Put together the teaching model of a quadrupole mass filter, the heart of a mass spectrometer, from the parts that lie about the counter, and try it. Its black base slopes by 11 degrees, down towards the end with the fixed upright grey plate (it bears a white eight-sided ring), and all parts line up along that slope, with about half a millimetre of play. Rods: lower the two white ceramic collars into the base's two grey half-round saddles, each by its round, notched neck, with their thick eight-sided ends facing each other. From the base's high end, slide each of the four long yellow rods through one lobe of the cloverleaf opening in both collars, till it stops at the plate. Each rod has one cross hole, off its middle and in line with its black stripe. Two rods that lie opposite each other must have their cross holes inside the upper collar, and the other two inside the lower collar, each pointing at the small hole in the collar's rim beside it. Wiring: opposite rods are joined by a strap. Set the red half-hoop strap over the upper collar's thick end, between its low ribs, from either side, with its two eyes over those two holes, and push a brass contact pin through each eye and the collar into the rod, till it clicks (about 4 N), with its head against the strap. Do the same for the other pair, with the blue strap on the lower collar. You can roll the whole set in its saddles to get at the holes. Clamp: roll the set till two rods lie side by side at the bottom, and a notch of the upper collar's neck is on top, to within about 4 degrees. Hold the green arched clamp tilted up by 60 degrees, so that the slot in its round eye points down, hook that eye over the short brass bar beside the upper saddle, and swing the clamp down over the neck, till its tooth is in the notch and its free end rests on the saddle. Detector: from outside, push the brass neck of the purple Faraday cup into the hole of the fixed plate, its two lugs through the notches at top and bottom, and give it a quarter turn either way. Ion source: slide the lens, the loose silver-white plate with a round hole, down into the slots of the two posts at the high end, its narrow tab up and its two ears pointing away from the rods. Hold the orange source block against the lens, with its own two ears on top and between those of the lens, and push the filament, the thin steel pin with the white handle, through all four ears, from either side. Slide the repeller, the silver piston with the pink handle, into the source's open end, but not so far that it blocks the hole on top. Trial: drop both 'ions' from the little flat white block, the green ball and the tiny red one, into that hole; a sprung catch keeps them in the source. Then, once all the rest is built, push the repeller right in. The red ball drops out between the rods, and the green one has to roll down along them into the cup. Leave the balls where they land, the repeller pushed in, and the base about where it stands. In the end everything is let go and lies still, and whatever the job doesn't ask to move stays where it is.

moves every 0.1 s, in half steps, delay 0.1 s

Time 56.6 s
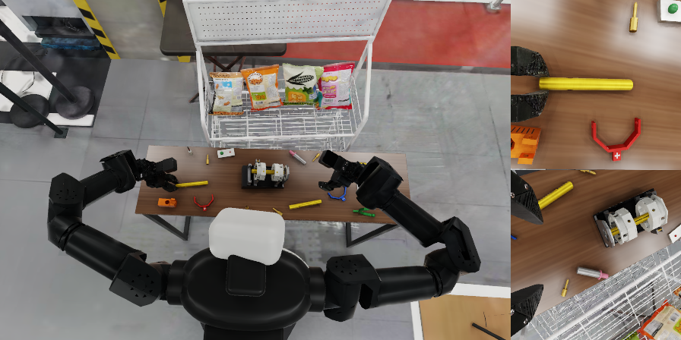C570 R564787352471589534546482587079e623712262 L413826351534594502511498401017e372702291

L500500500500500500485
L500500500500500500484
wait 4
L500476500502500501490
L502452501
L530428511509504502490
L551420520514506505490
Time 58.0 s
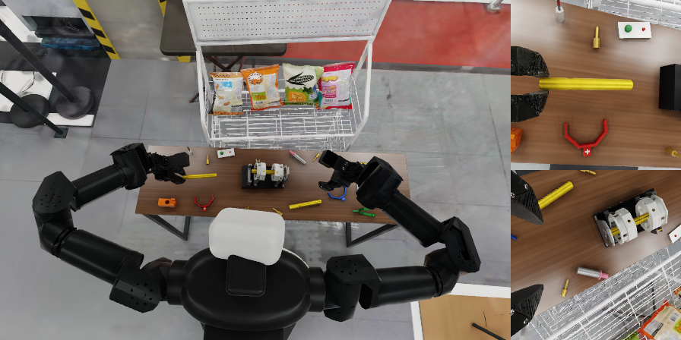C570 R564787352471589534546482587079e623712262 L426808356527596512507511401017e371695289

L568470516512508505490
L572472515512508505490
L570474515512508507490
L571476513512508507490
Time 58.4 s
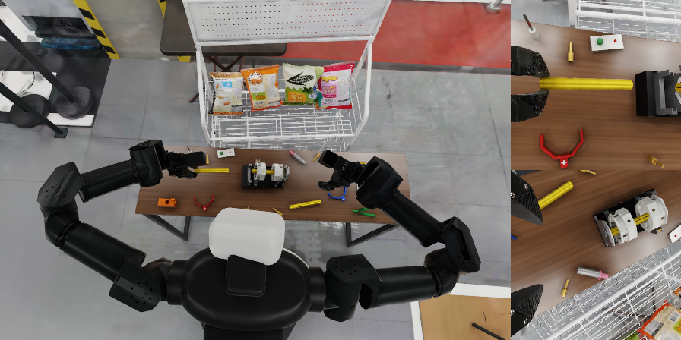C570 R564787352471589534546482587079e623712262 L439802360522595520502520402017e375693295

L571480513512508505490
L569484511510508506490
L562488509507506504490
L547490507507504502490e523510525
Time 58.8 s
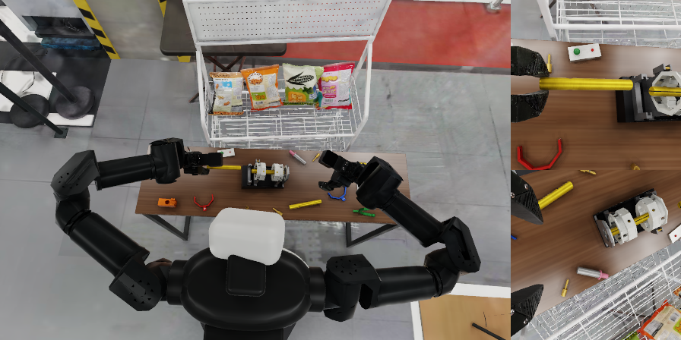C570 R564787352471589534546482587079e623712262 L451798363519595526497527404017e383691303

L536496503505504503490e517514518
L535500499
L533500500502502500490
L522498505502502501490
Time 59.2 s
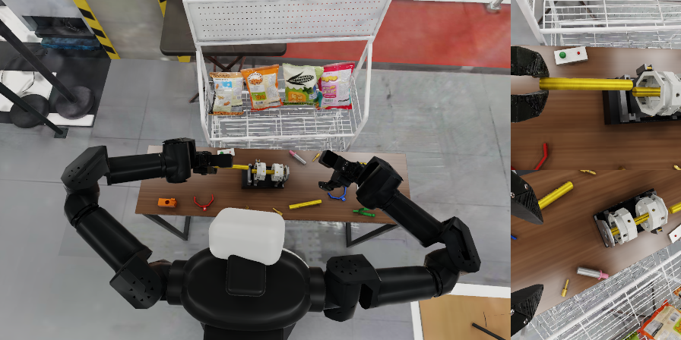C570 R564787352471589534546482587079e623712262 L459797363518594528495530405017e387692308

L517498504
L515498502502500501490
L513498503
L515500502502502500490
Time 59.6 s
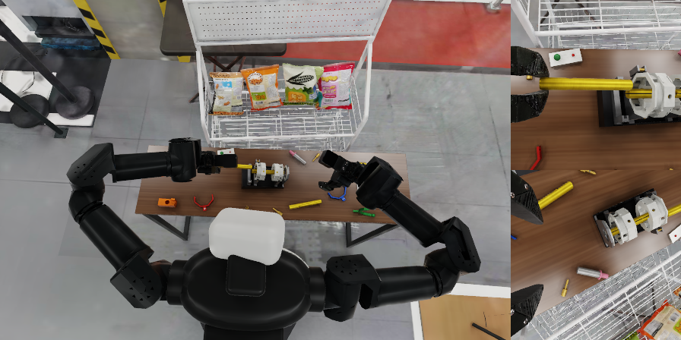C570 R564787352471589534546482587079e623712262 L462797364517594530494531405017e390692310

L516500504
L509500504
L502498501
hold
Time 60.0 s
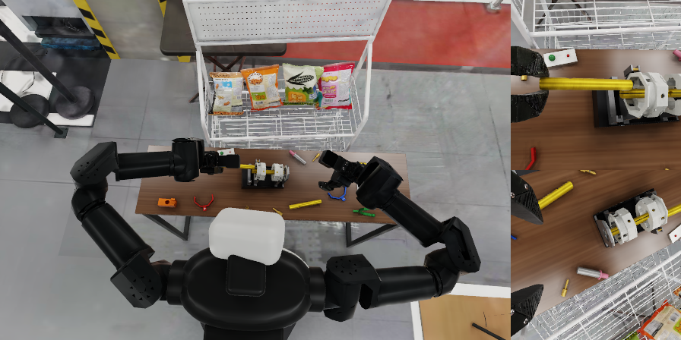C570 R564787352471589534546482587079e623712262 L464797364518594530493531405017e392693312

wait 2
L504498501502498501490
L511500501
L520500499
L515502500
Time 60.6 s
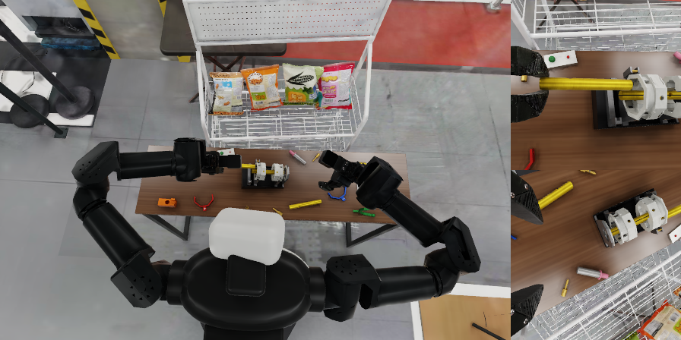C570 R564787352471589534546482587079e623712262 L465797364517594531494532406017e393693312

L513502503
L515502500500500502490
L515502500
L515502500
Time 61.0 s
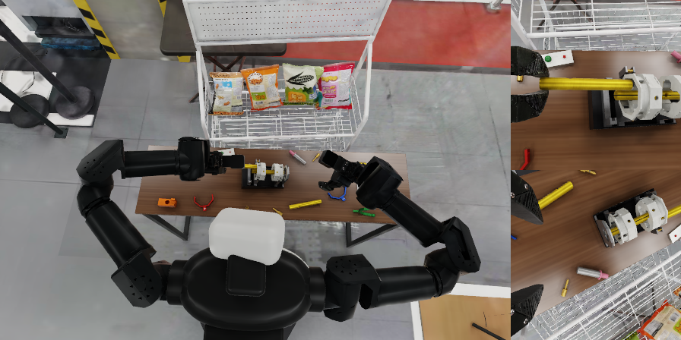C570 R564787352471589534546482587079e623712262 L468797364516594531494532406017e395693314

L511502501
L509502502
L509502502
L506502500
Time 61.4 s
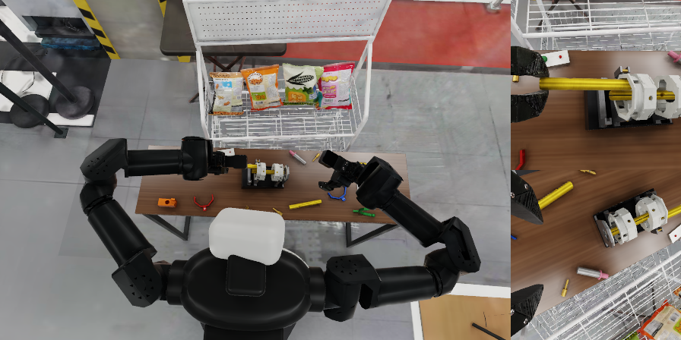C570 R564787352471589534546482587079e623712262 L470798365516594531493533406017e397694315

L508502500
L506502500
L511502501
L515502500
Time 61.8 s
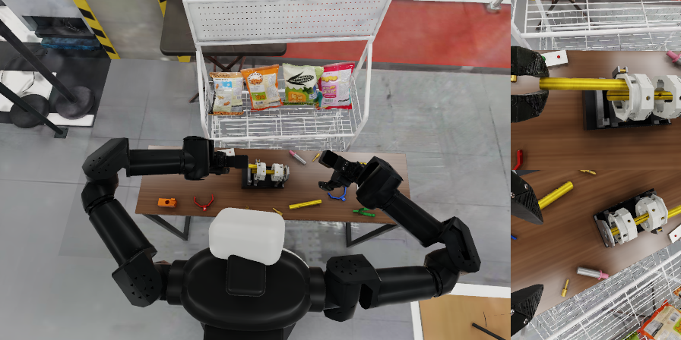C570 R564787352471589534546482587079e623712262 L471798365516594531494533406017e398694316

L515502500
L513502501
L513504501
L515504500
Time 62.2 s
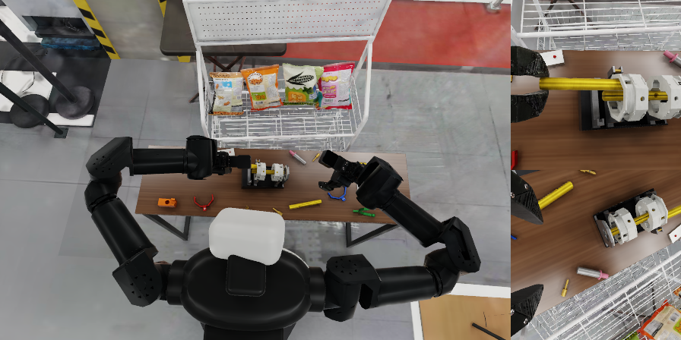C570 R564787352471589534546482587079e623712262 L473798365516594531493533406017e400695317

L515504500
L515502500
L515502500
L515502500e508514506
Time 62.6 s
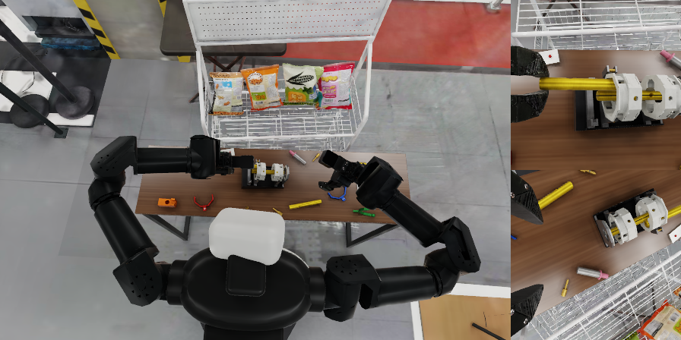C570 R564787352471589534546482587079e623712262 L476799365516594531493533406017e402696318

L515504500e508516506
L516504500
L516504500
L515502500
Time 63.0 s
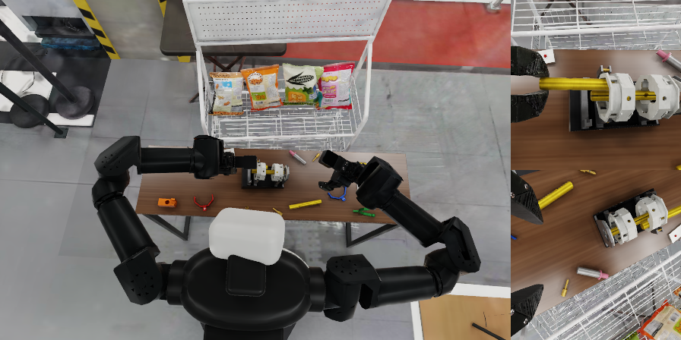C570 R564787352471589534546482587079e623712262 L478799365516594531493533406017e403697319

L515502500
L515502500
L515504500
L515504500
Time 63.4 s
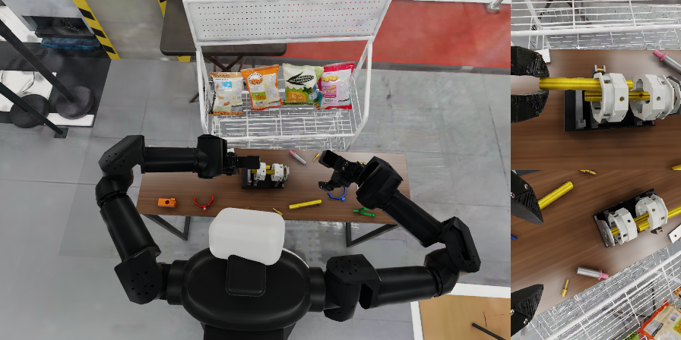C570 R564787352471589534546482587079e623712262 L481800365516594531493533406017e406698320

L515504500
L515502500
L510502499
L508502500
